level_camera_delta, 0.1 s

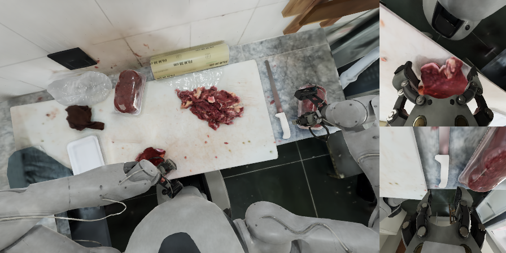R 482 675 74, 0 100 0, 97 0 25, 54. L -124 781 -176, 19 97 -18, -68 0 -73, 121. Camera 782, 0 100 7, 100 0 0

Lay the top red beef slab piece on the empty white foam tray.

R500500500500500500501 L501505498500500500500
